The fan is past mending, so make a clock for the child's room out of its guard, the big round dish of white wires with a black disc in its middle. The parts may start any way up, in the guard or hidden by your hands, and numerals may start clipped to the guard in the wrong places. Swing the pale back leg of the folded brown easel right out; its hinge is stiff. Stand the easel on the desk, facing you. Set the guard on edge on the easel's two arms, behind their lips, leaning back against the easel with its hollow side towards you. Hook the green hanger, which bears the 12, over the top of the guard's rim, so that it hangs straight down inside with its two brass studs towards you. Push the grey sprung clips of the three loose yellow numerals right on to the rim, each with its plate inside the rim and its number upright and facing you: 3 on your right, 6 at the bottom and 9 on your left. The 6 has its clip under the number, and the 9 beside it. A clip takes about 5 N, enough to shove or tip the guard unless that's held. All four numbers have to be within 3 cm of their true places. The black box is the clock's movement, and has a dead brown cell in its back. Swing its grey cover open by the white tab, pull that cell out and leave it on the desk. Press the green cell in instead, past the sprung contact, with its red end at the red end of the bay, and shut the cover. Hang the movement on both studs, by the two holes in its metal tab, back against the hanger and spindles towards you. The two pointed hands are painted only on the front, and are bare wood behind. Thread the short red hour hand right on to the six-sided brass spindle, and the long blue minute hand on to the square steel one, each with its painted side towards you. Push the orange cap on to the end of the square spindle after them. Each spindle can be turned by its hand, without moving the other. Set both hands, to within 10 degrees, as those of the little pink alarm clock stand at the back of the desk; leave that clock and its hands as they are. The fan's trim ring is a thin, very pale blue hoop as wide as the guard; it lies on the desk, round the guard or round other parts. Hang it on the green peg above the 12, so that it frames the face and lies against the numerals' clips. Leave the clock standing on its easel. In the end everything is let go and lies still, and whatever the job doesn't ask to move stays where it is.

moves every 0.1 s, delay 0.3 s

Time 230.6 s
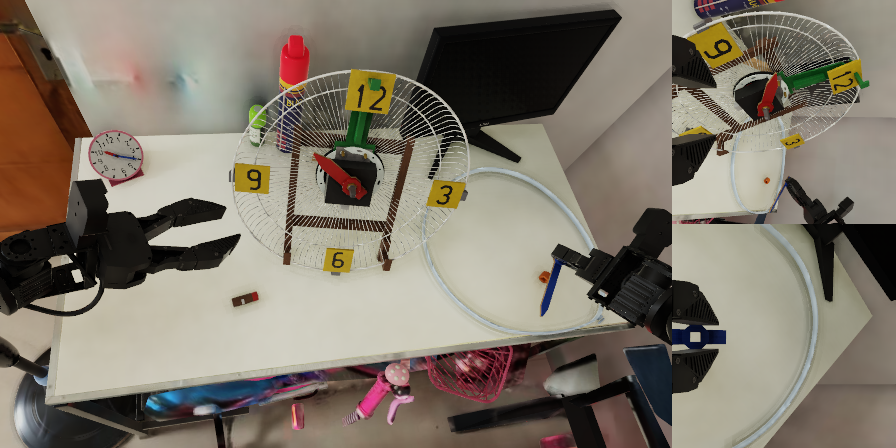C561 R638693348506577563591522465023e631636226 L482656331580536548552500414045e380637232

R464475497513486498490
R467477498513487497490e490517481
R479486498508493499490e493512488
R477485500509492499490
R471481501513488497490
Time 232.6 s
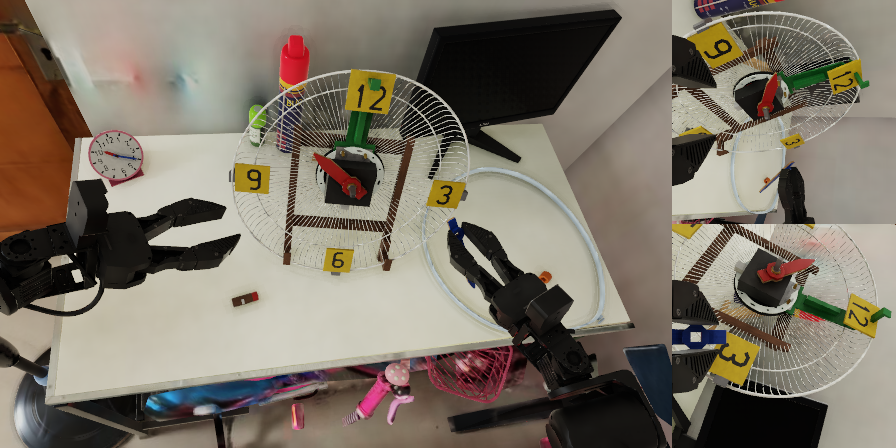C561 R573670343450519585580471553023e619653202 L482656331580536548552500414045e380637232

R468497500509492485490
R467495501509492485490
R467493501509493484490
R469493501508494484490
R468492501507494483490
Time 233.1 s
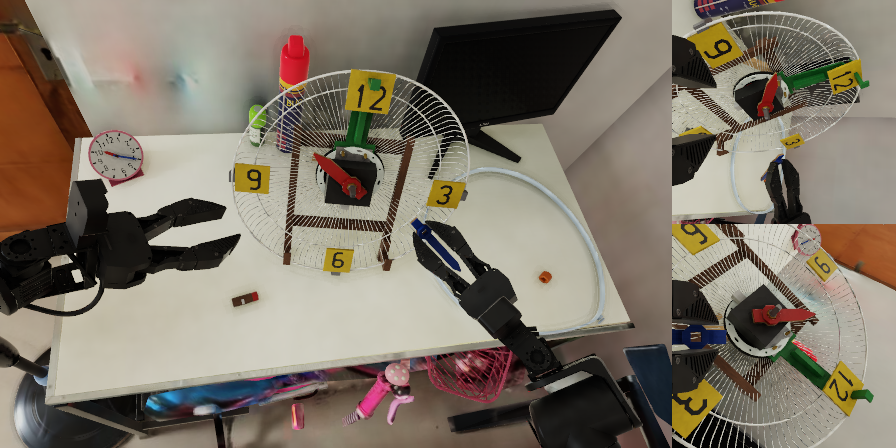C561 R557671343443520580560444557023e622651209 L482656331580536548552500414045e380637232

R469492502507495483490
R468490501508495483490
R469491501507495483490
R470490501507495483490
R480491501505496490490
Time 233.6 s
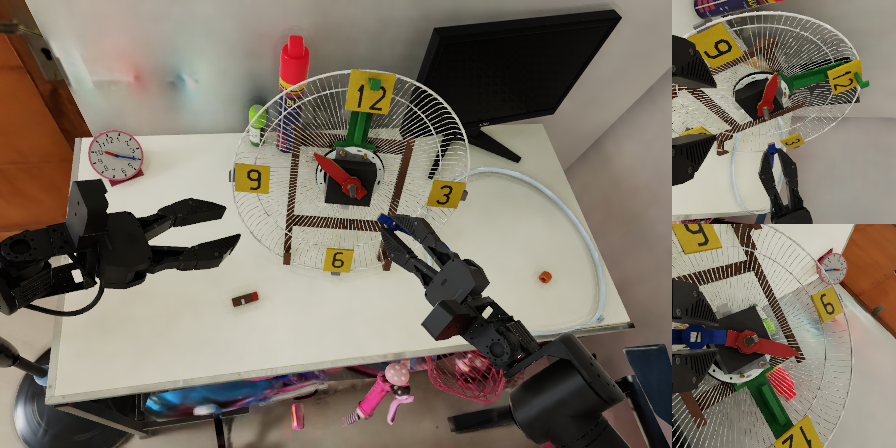C561 R544669344445528579535422552023e626646219 L482656331580536548552500414045e380637232

R482492500504496492490
R484494502504497490490
R481492501504497490490
R486493501503498493490
R489495502503498495490
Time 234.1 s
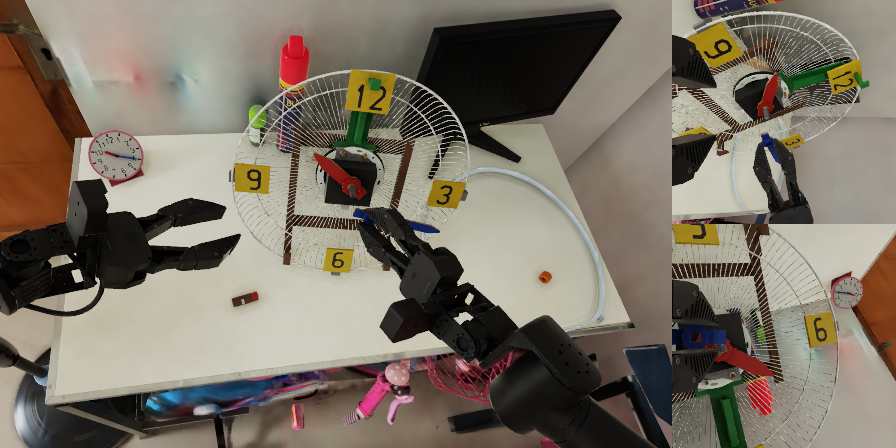C561 R534668345448534578514413548023e628641231 L482656331580536548552500414045e380637232

R493497504502498496490
R494498505501499497490
R496498507502500497490
R495499506502499497490
R495499505501499497490
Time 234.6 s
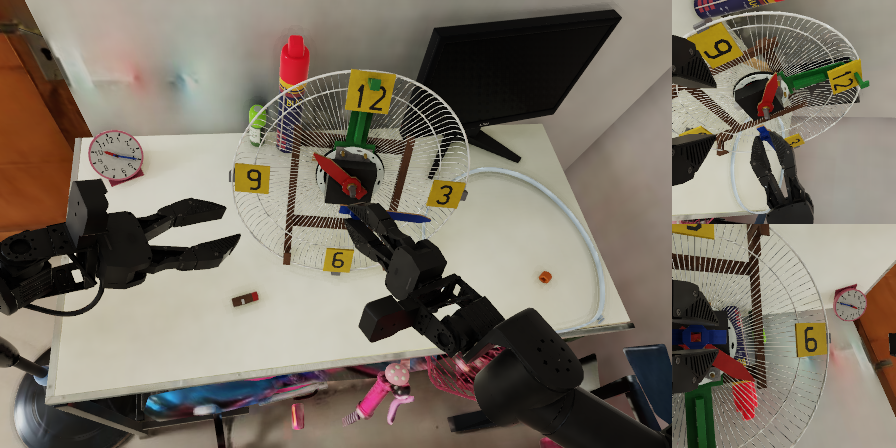C561 R530667347450537578505411545023e627640238 L482656331580536548552500414045e380637232

R496498504
R498497502
R500498501
hold
hold
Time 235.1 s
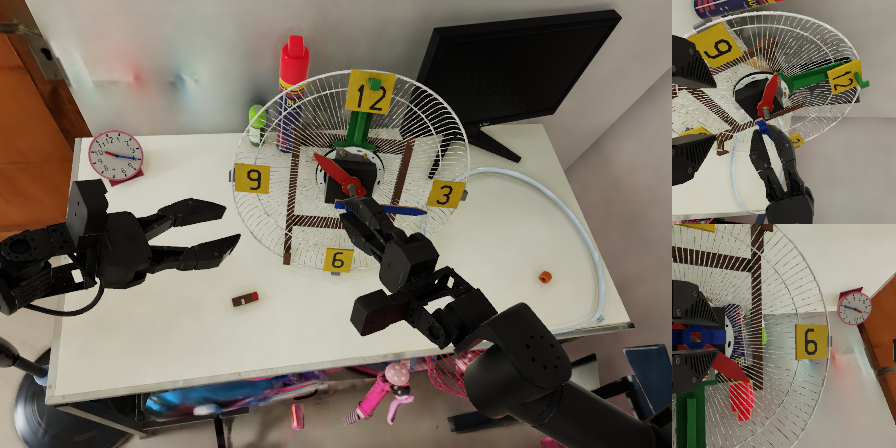C561 R528667348450537578501410544023e626642241 L482656331580536548552500414045e380637232

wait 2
R501499503
R501499506
R500499505
R499499504
R499500505499500500490
R500500504
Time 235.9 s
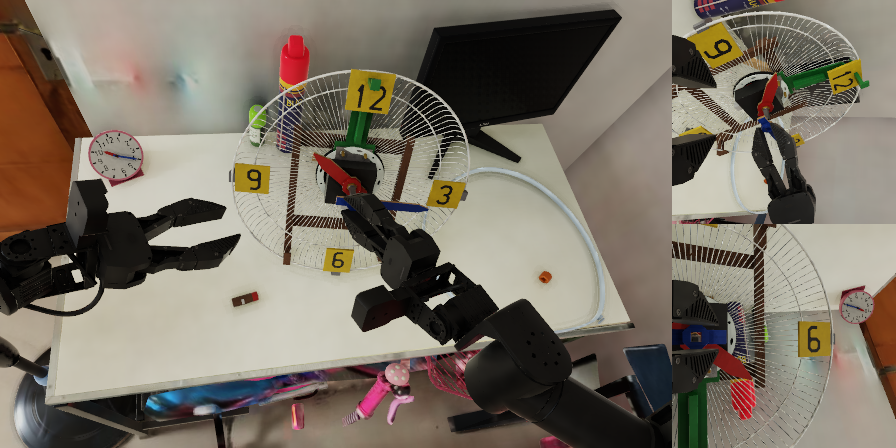C561 R528666350451537578501410543023e625642241 L482656331580536548552500414045e380637232

R500499502
hold
hold
hold
R499501500
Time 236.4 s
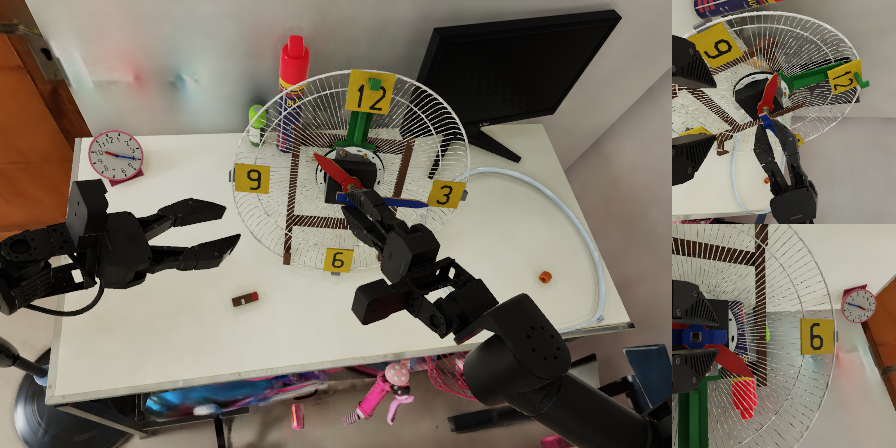C561 R528666352451538578501410544023e625643242 L482656331580536548552500414045e380637232

R499502500
R499503501
R499503502
R499502502
R499502502
R499502503
R499503504
R499503506
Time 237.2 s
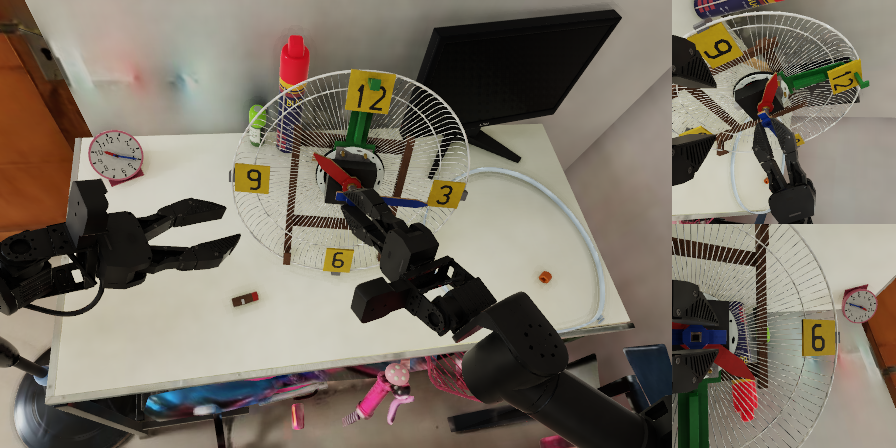C561 R528667353451538578501410544023e624644243 L482656331580536548552500414045e380637232

R499504507
R500503507
R499503506
R499503506
R499503506
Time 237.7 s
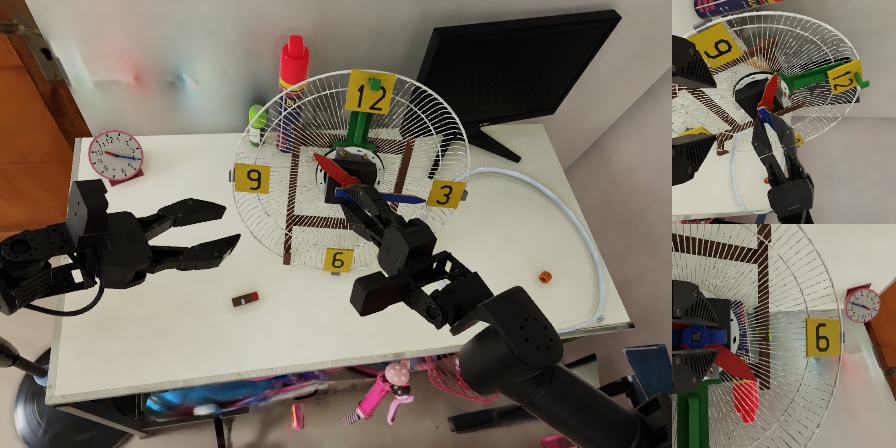C561 R528669356451538578501410544023e623645244 L482656331580536548552500414045e380637232

R499502504
R499501502
hold
hold
hold
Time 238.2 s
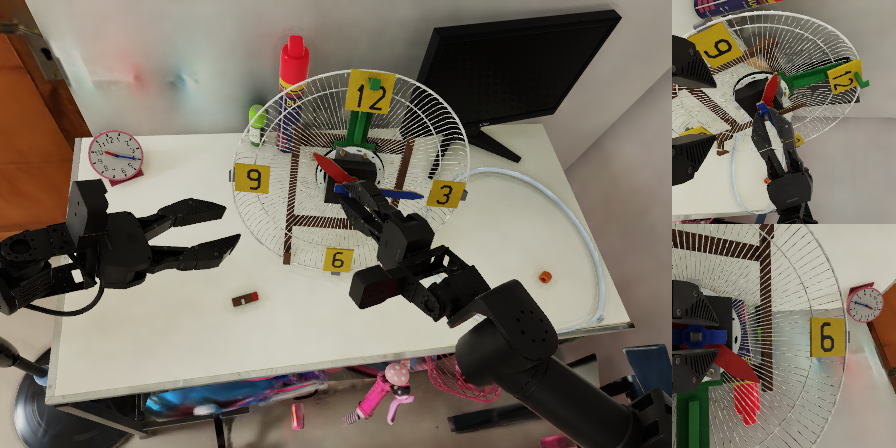C561 R528670358450538578501410544023e621647245 L482656331580536548552500414045e380637232

R501501500500503506490
R501500500500506511490
R501500500499507512490
R501500500499506512490
R501500500499506513490
R501500500500506513490
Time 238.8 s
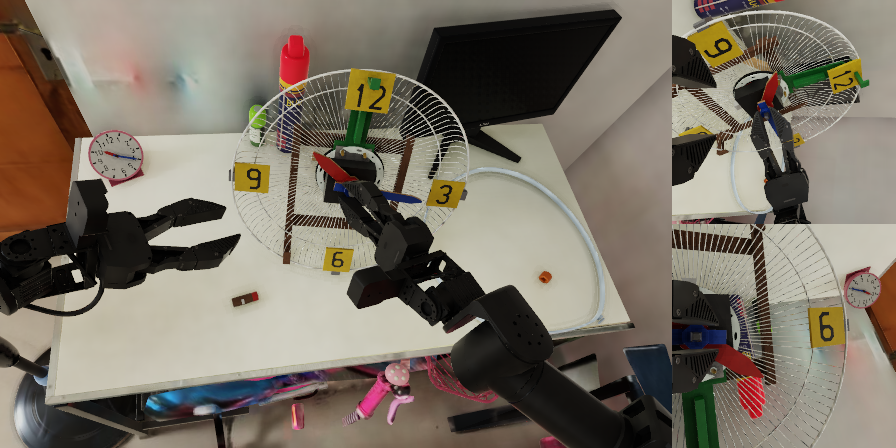C561 R528669358451532581514411544023e620651242 L482656331580536548552500414045e380637232

R501500500500506512490
R501501500499506512490
R501501500499506511490
R501501500499505509490
R501501500499504509490e494507494
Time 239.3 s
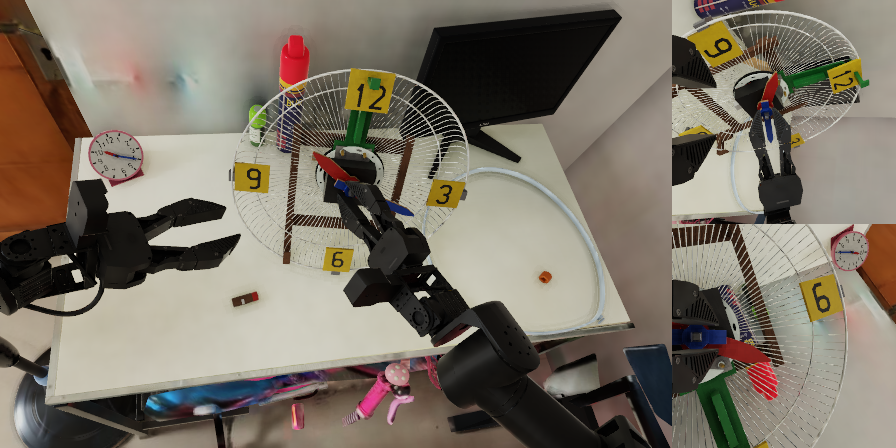C561 R528669358454522586538417541023e615659237 L482656331580536548552500414045e380637232

R502501500500504509490e494507494
R501501500500503504490
hold
hold
hold
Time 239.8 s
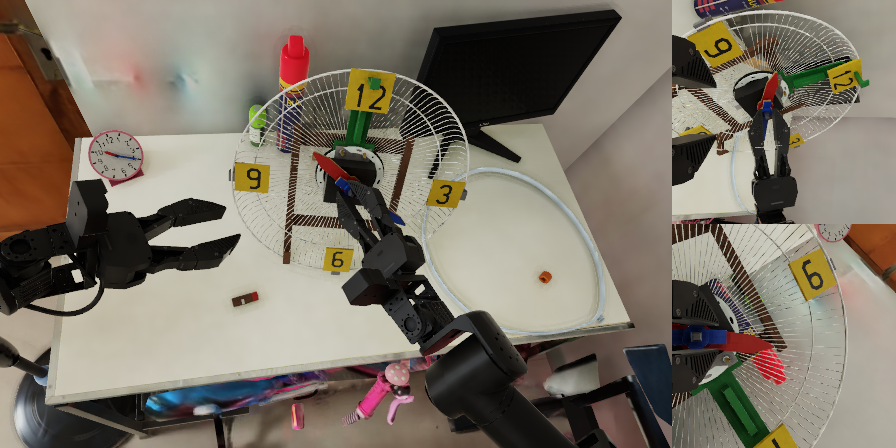C561 R528669359457515589552424538023e611664234 L482656331580536548552500414045e380637232

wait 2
R501501499500500500521
R501501499500500500521
R500501500500500500518
R500499500500500500508
hold
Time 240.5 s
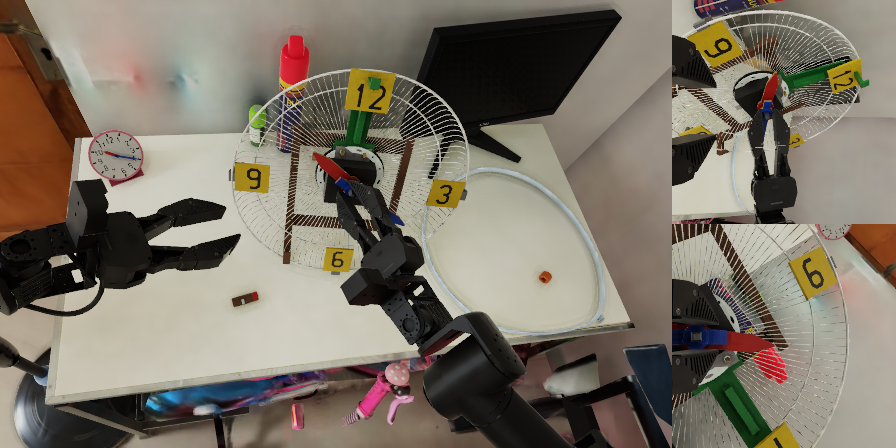C561 R528669358458516589552424538036e611664234 L482656331580536548552500414045e380637232

R499498499
R499498499
R499498500
R503493486
R506489472
R506490470
R517499479497502503500
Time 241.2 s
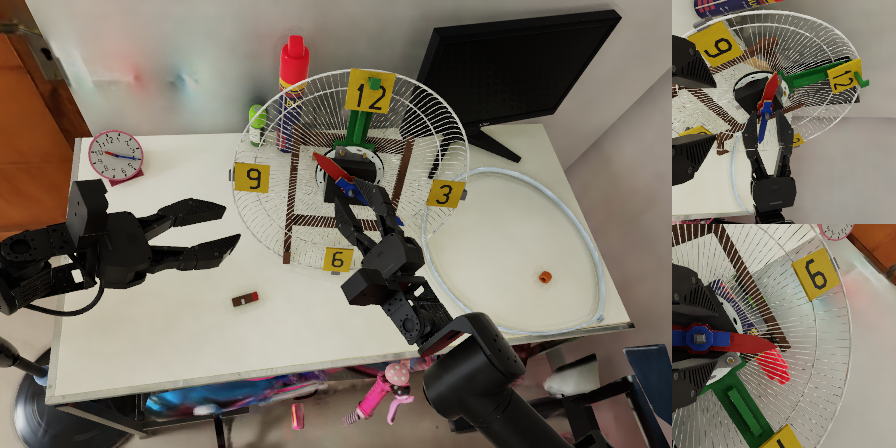C561 R529669357458516589552424538043e612663232 L482656331580536548552500414045e380637232

R529504485495506505500
R530504488496507504500
R529507493495507504500e505494480
R532510498494508506500e503496483
R535510501494509506500
